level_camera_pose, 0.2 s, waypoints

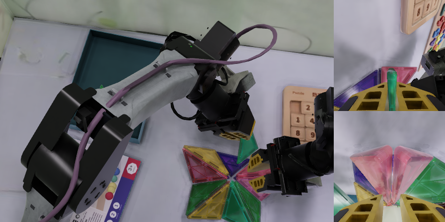R 162 764 162, -59 81 -4, 7 1 -100, 17. L 147 757 240, 64 66 -39, 69 -72 -11, 5. Camera 817, 0 94 35, 100 0 0
R541691291441581496507501400017 L537689310564566461569428489005

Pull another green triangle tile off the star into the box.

R541689291441581495508500400017 L536688311565567464569428491000
